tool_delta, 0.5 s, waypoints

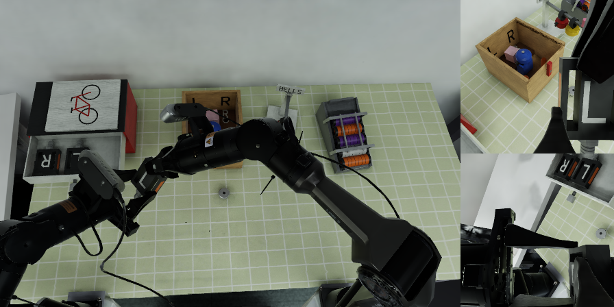R -113 595 245, -81 59 1, 52 70 49, 18. L -144 619 214, 59 58 57, 68 3 -74, 52. Camera 909, 4 91 42, 100 -4 0

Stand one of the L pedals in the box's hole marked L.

R498500500500499499490 L502500498501502500522
